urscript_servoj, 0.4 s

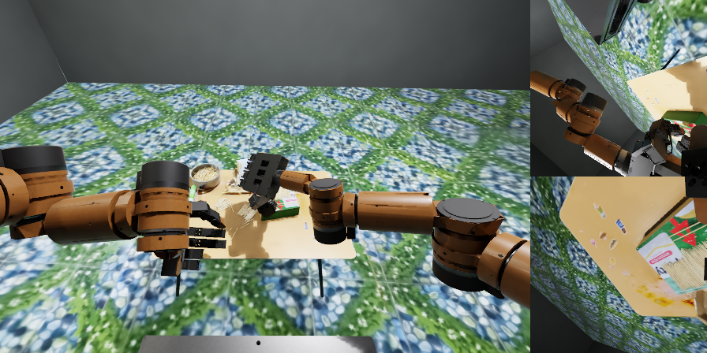R joints 160 -93 3 43 3 -26 -140, 697 -35 64, 15 -51 -85, -96 -27 -1, 19, tips -97 -82 141, -84 -99 144, -59 -113 140, -37 -90 43, -19 -109 35. L joints -148 -85 -29 92 -20 -120 7, 530 105 104, 35 -92 -19, -6 18 -98, 25, tips -95 80 143, -86 102 144, -63 119 142, -37 90 42, -19 109 34. Torso joints 105. Base. Camera 94 -3 679, 76 -1 -65, 0 -100 2
servoj([2.7956, -1.6199, 0.0535, 0.7431, 0.0578, -0.4568, -2.4475]) # right
rq_move(222) # right
set_thumb([-0.097, -0.082, 0.141]) # right
set_index([-0.084, -0.099, 0.144]) # right
set_middle([-0.059, -0.113, 0.140]) # right
set_ring([-0.037, -0.090, 0.043]) # right
set_little([-0.019, -0.109, 0.035]) # right
servoj([-2.5789, -1.4892, -0.5087, 1.6143, -0.3514, -2.0875, 0.1302]) # left
rq_move(213) # left
set_thumb([-0.095, 0.080, 0.143]) # left
set_index([-0.086, 0.102, 0.144]) # left
set_middle([-0.063, 0.119, 0.142]) # left
set_ring([-0.037, 0.090, 0.042]) # left
set_little([-0.019, 0.109, 0.034]) # left
set_torso([0.105])
set_base([0.000, 0.000, 0.0000])

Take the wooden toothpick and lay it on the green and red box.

servoj([2.7932, -1.6267, 0.0634, 0.7389, 0.0683, -0.4588, -2.4612]) # right
rq_move(214) # right
set_thumb([-0.097, -0.080, 0.143]) # right
set_index([-0.087, -0.102, 0.146]) # right
set_middle([-0.063, -0.119, 0.143]) # right
set_ring([-0.038, -0.091, 0.042]) # right
set_little([-0.019, -0.109, 0.034]) # right
rq_move(215) # left
set_thumb([-0.096, 0.081, 0.142]) # left
set_index([-0.086, 0.102, 0.145]) # left
